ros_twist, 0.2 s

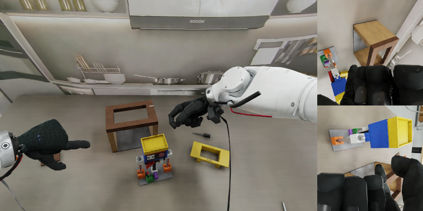R 491 -56 225, -61 78 -14, -46 -20 87, 18, tips -17 -135 176, -16 -165 176, -15 -132 119, 0 -126 108, 13 -127 98. L 379 256 221, 2 -19 -98, 84 -53 12, 59, tips -29 118 193, -26 191 190, -9 142 118, 2 139 106, 16 129 87. Camera 96 -6 694, 72 1 -69, 3 -100 1

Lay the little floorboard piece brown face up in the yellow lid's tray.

right_twist: {linear: {x: 0.000, y: 0.000, z: 0.000}, angular: {x: 0.00, y: 0.00, z: 0.00}}
right_gripper: {position: 0.019}
right_thumb: {thumb_x: 0.000, thumb_y: 0.000, thumb_z: 0.000}
right_index: {index_x: 0.000, index_y: 0.000, index_z: 0.000}
right_middle: {middle_x: 0.000, middle_y: 0.000, middle_z: 0.000}
right_ring: {ring_x: 0.000, ring_y: 0.000, ring_z: 0.000}
right_little: {little_x: 0.000, little_y: 0.000, little_z: 0.000}
left_twist: {linear: {x: 0.008, y: 0.078, z: -0.037}, angular: {x: -0.05, y: 0.02, z: 0.19}}
left_gripper: {position: 0.060}
left_thumb: {thumb_x: 0.000, thumb_y: 0.000, thumb_z: 0.000}
left_index: {index_x: 0.000, index_y: 0.000, index_z: 0.000}
left_middle: {middle_x: 0.000, middle_y: 0.000, middle_z: 0.000}
left_ring: {ring_x: 0.000, ring_y: 0.000, ring_z: 0.000}
left_little: {little_x: 0.000, little_y: 0.000, little_z: 0.000}
